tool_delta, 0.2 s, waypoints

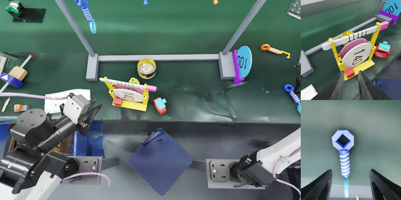R 610 656 247, 8 99 -13, 98 -5 20, 53. L -185 527 151, 57 43 70, 77 1 -64, 20. Camera 715, -1 95 30, 100 2 0

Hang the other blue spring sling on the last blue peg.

R493492500504497498501 L500500500500500500500
